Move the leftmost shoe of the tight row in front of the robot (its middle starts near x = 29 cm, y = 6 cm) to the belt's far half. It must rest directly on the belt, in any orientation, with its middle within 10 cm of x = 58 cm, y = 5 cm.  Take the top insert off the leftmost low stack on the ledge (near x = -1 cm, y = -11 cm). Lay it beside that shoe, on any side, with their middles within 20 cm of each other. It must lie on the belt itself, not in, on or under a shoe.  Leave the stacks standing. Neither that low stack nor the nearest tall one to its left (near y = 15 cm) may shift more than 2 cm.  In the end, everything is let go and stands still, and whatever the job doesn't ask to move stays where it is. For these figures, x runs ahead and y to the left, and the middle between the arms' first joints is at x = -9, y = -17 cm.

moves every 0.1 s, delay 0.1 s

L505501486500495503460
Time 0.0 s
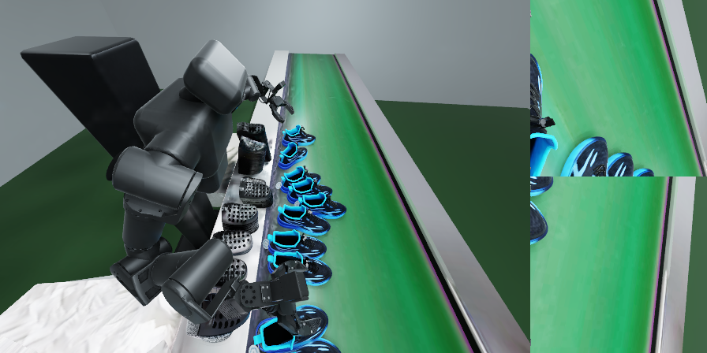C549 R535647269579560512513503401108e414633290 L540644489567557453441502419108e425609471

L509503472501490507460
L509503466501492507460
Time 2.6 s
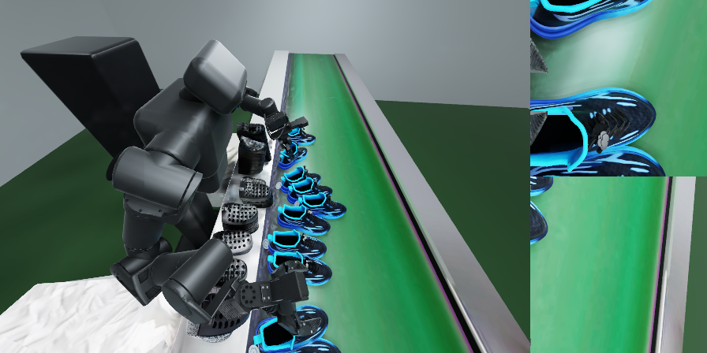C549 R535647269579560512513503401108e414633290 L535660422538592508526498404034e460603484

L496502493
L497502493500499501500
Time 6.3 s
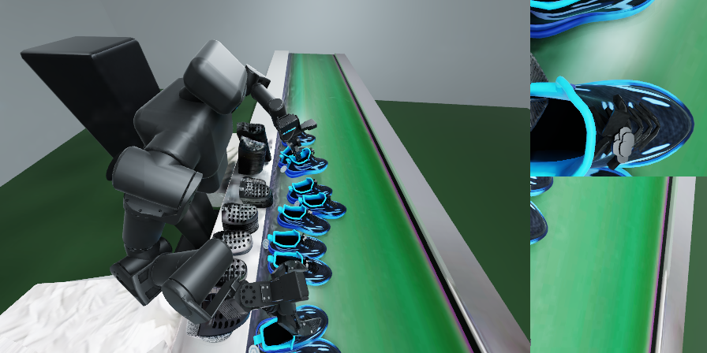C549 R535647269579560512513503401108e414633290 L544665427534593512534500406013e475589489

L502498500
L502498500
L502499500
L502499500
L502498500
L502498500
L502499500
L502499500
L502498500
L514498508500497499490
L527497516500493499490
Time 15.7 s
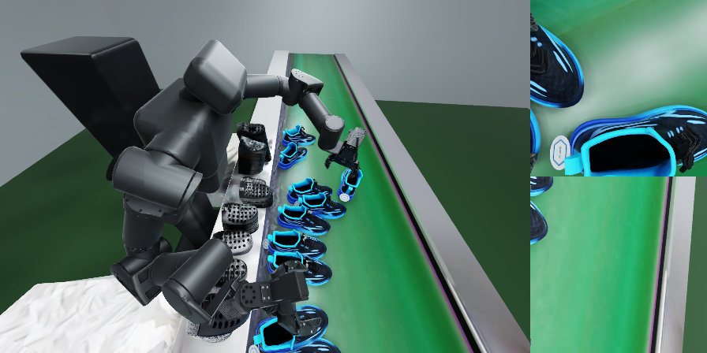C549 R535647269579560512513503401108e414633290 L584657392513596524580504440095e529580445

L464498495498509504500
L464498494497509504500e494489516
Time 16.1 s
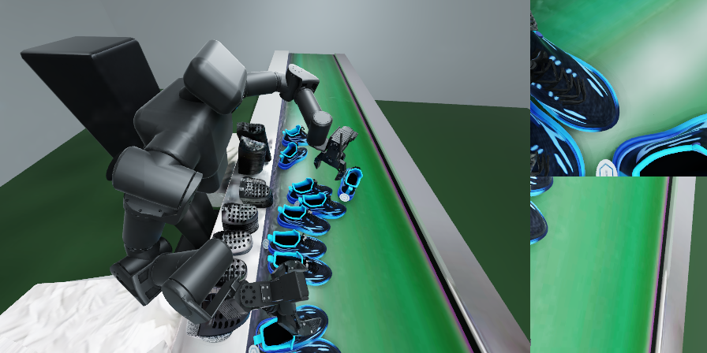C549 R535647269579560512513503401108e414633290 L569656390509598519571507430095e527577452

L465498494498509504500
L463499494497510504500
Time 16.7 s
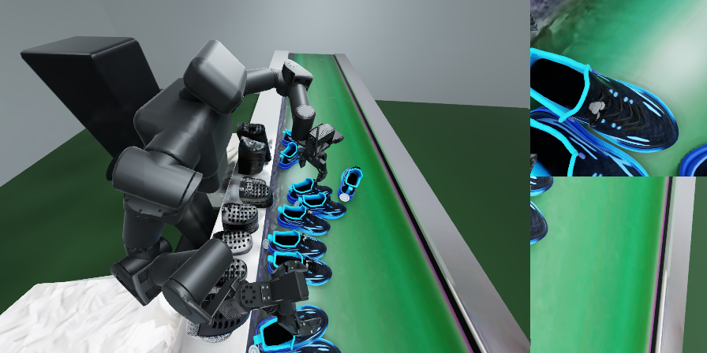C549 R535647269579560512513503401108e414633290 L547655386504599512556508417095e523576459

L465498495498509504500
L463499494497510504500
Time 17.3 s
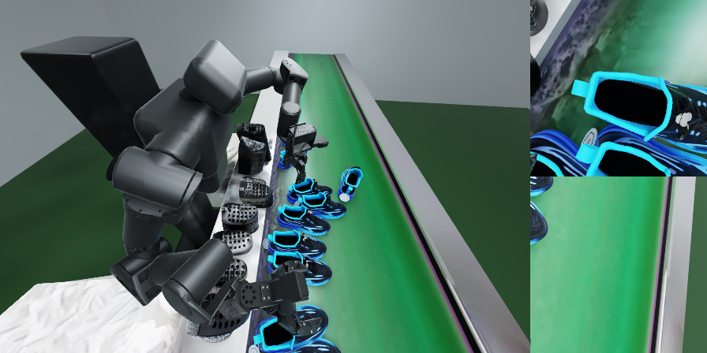C549 R535647269579560512513503401108e414633290 L526654383498600507538507408095e521576462

L462501494497509505500
L462501495497509505500
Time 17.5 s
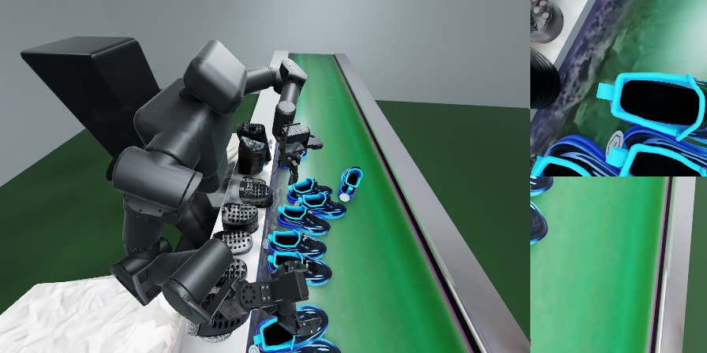C549 R535647269579560512513503401108e414633290 L519654382495600505532506405095e521576462

L462501495497510505500
L462501494498510505500
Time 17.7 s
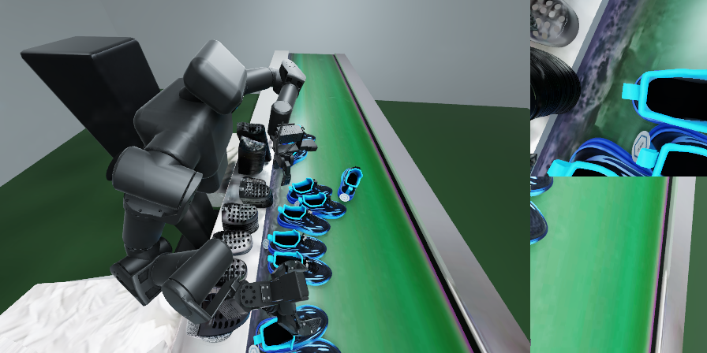C549 R535647269579560512513503401108e414633290 L511654381492600503525505403095e520577462

L462502494498509505500
L464501494497508504500
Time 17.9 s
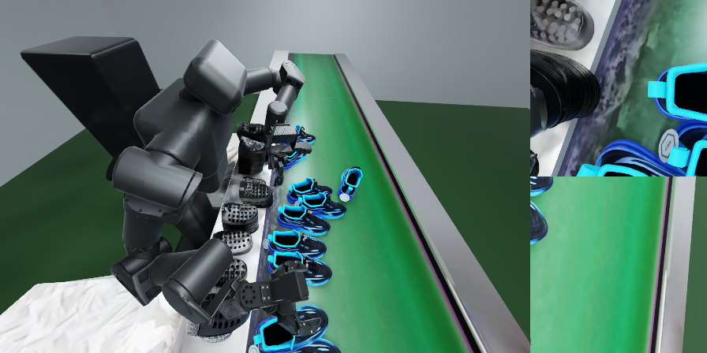C549 R535647269579560512513503401108e414633290 L504654380489599502519504402095e521578462

L476501497498505503500
L480501497499505502500
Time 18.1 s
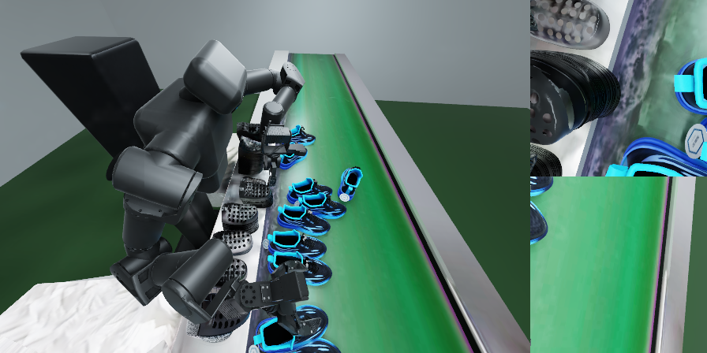C549 R535647269579560512513503401108e414633290 L499654379488599501515503401095e521579461

L481501496499505502500
L481501497499505503500
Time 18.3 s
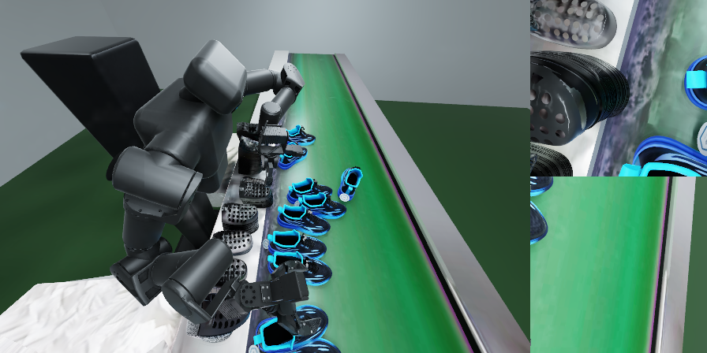C549 R535647269579560512513503401108e414633290 L496654378487599501511503401095e521580460

L485501497499504502500
L487501498499503502500
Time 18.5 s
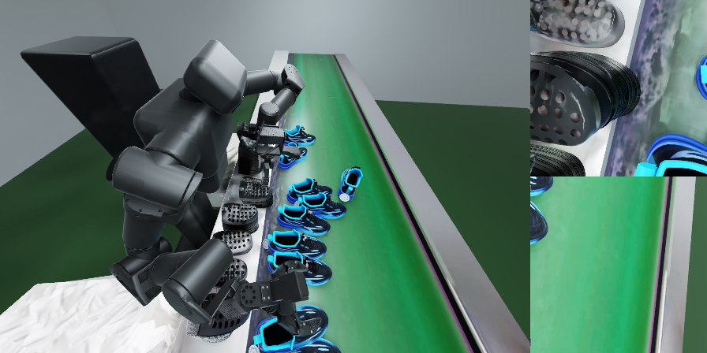C549 R535647269579560512513503401108e414633290 L493654378486599501509502400095e522581459

L489501498499503502500
L491501499e503497497
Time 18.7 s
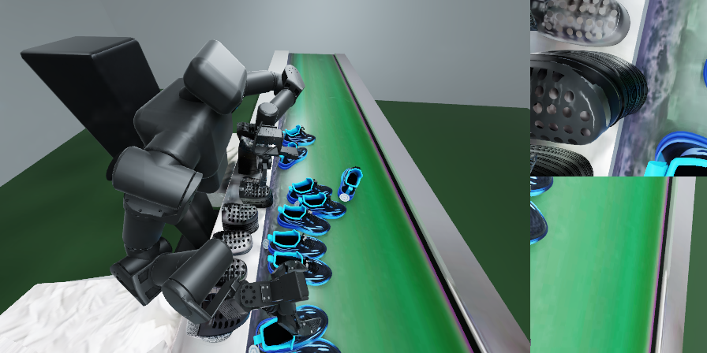C549 R535647269579560512513503401108e414633290 L491654378485599500507501400095e522581458

L491500499e503496496
L493500499499502501500
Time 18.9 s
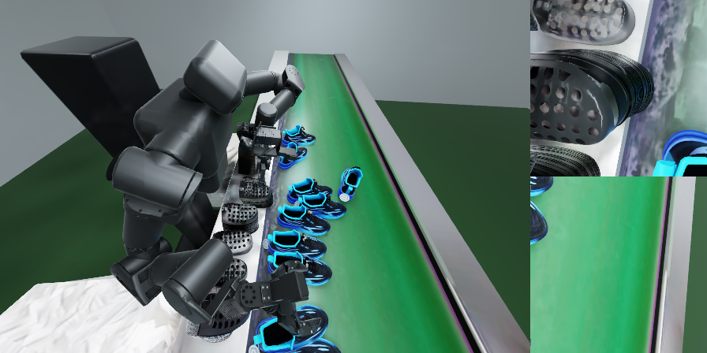C549 R535647269579560512513503401108e414633290 L489654378484599500507501400095e523581458

L493500499
L494500500
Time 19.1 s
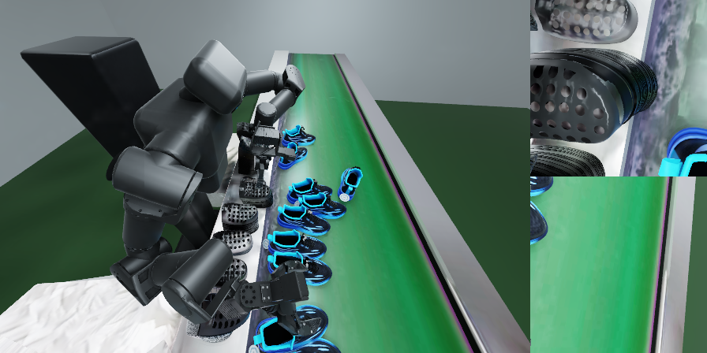C549 R535647269579560512513503401108e414633290 L488654377483599500505500400095e523581458

L496500500500501501500
L497501499
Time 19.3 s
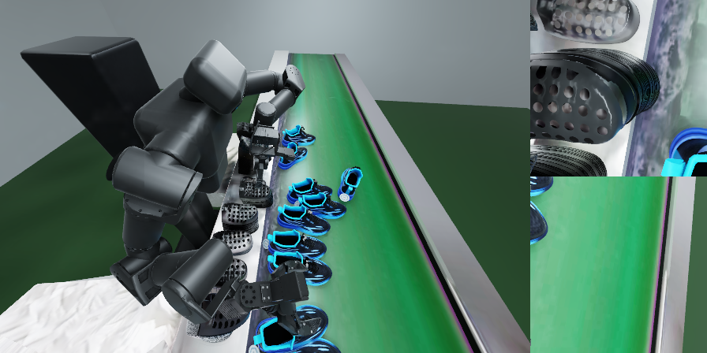C549 R535647269579560512513503401108e414633290 L488654377483599500505500400095e523581458

L498501499
hold
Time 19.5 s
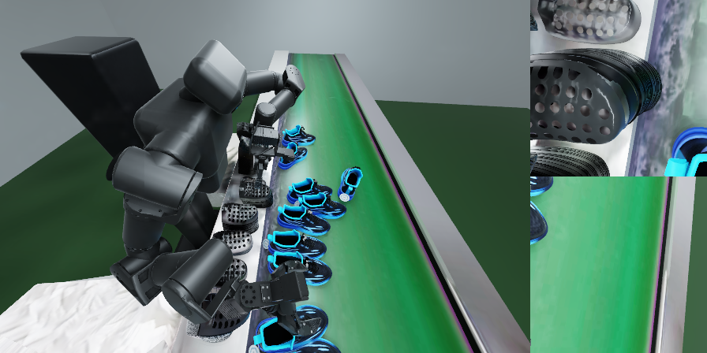C549 R535647269579560512513503401108e414633290 L487654377483599500504501400095e523581457

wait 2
L495514498500500500500
L491527496499499499500
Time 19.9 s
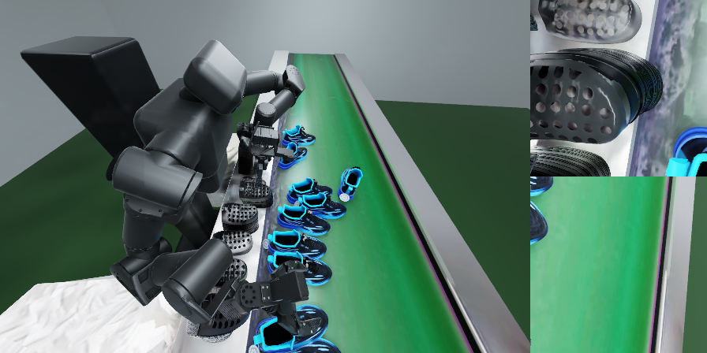C549 R535647269579560512513503401108e414633290 L488656376484599499504500400095e523582456

L488531498
L490528499
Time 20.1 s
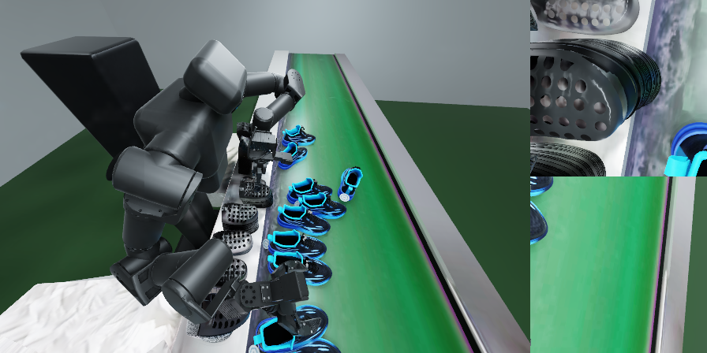C549 R535647269579560512513503401108e414633290 L485662376484599498505499400095e524585454

L494525497
L494524497
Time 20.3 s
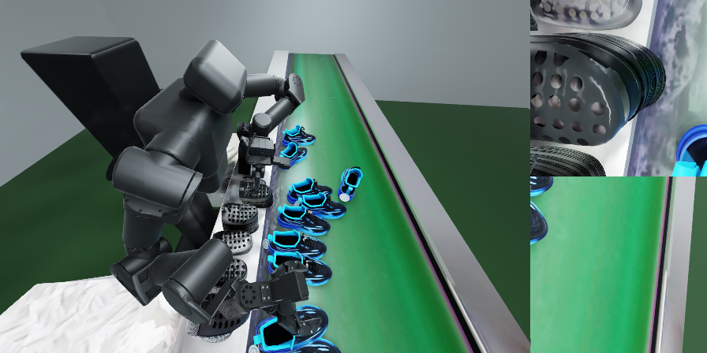C549 R535647269579560512513503401108e414633290 L484667375484599498505499400095e524587452

L495519498e505503489
L496514500e505500491
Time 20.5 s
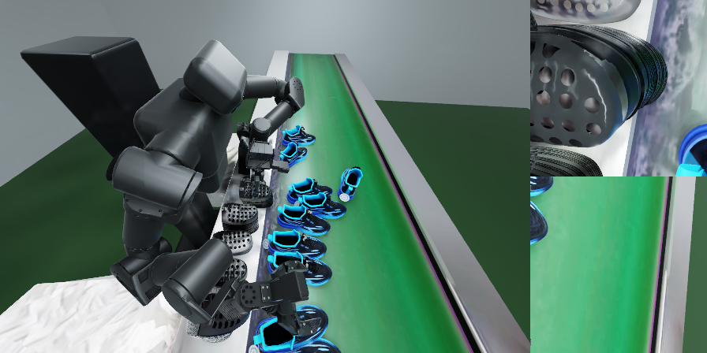C549 R535647269579560512513503401108e414633290 L483671374483599498505499400095e525589450

L500507501501500500493
L501503501501500500493
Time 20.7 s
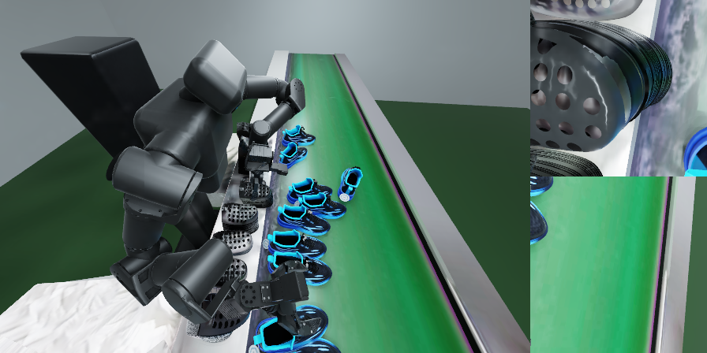C549 R535647269579560512513503401108e414633290 L483673374483599499505500400094e525589449

L500500500500500500486
L500500500500500500486
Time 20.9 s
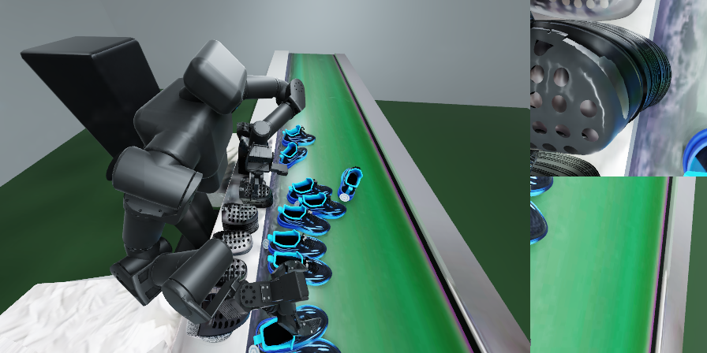C549 R535647269579560512513503401108e414633290 L483673374483599499505500400088e525589449

L500500501500500500486
L500500501500500500486
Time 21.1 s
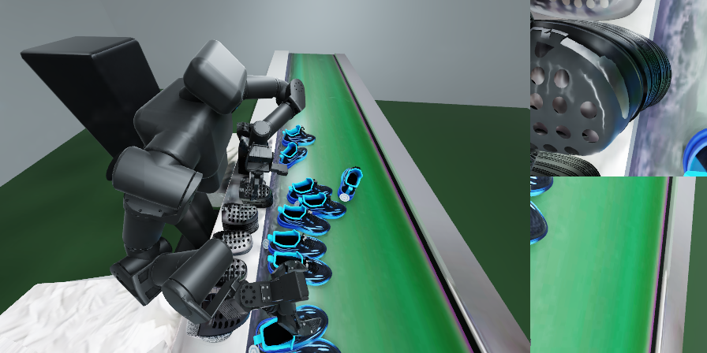C549 R535647269579560512513503401108e414633290 L483673374483599499505500400087e525589449

L500500501500500500493
L500500501500500500493
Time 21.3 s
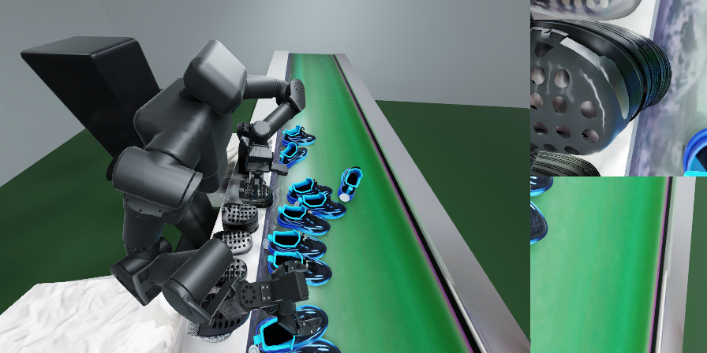C549 R535647269579560512513503401108e414633290 L483673374483599499505500400087e525589449

L500496501500500500493
L500491501
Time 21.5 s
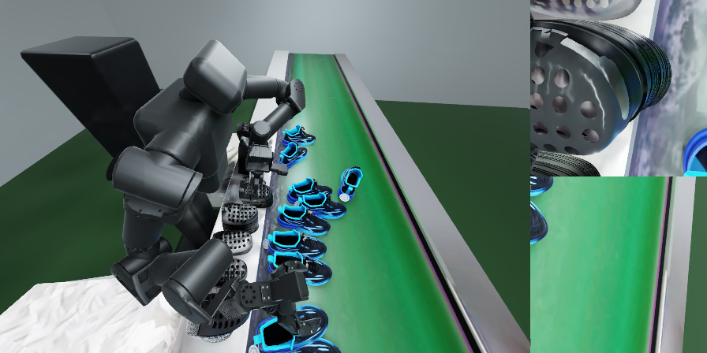C549 R535647269579560512513503401108e414633290 L483673374483599499505500400087e525588449

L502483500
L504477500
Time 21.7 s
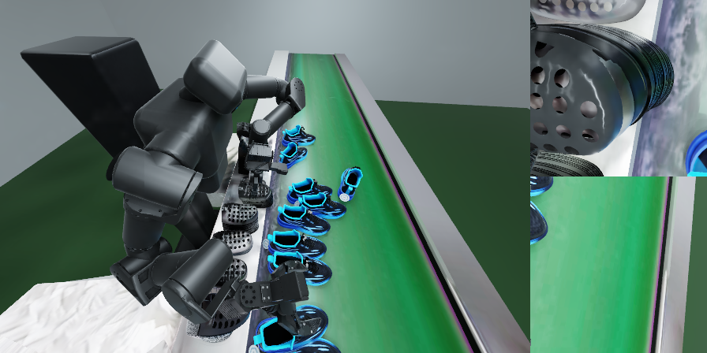C549 R535647269579560512513503401108e414633290 L482670375483598500505500400087e525587450

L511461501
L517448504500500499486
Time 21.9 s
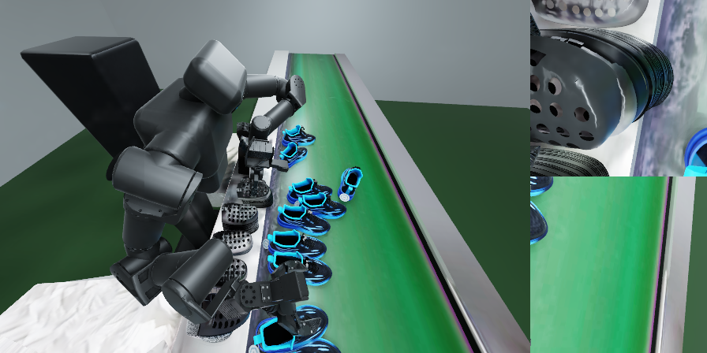C549 R535647269579560512513503401108e414633290 L483663376481598501505502400081e525584452

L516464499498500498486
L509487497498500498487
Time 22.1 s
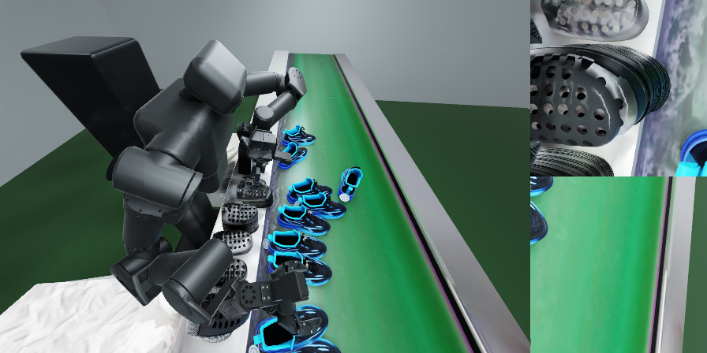C549 R535647269579560512513503401108e414633290 L487655376483599499505500400073e525581454

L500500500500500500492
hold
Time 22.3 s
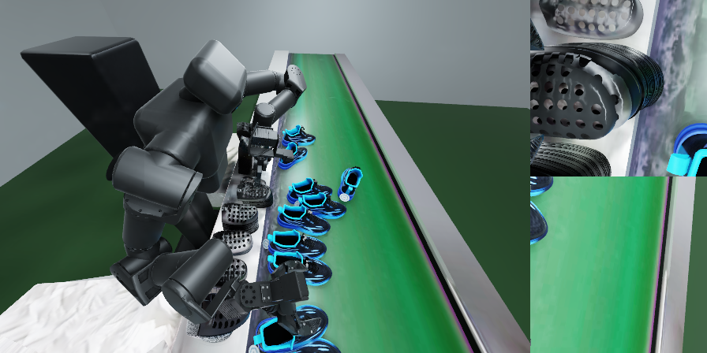C549 R535647269579560512513503401108e414633290 L487654376483599499505500400066e524580455

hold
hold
